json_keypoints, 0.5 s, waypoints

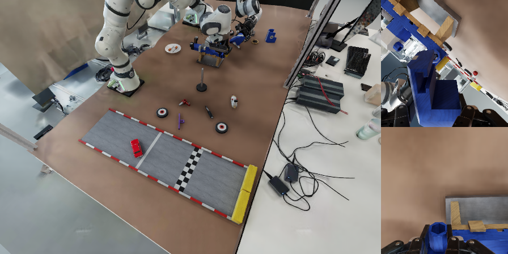R 487 -35 115, -2 27 -96, -100 -6 0, 29. L 538 166 156, -6 -99 -16, 74 6 -67, 61. Camera 846 -1128 869, -28 48 -83, 87 49 -2
{"right": {"points": [489.2, -67.5, 230.7, 511.6, -33.6, 115.1, 462.6, -36.4, 115.2]}, "left": {"points": [545.3, 284.7, 175.4, 568.0, 169.0, 129.0, 508.2, 163.9, 183.6]}}

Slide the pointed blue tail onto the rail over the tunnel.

{"right": {"points": [486.7, -63.8, 228.0, 494.2, -31.8, 112.1, 474.1, -33.2, 112.2]}, "left": {"points": [514.9, 268.6, 166.6, 536.9, 152.0, 138.9, 519.5, 147.3, 176.5]}}
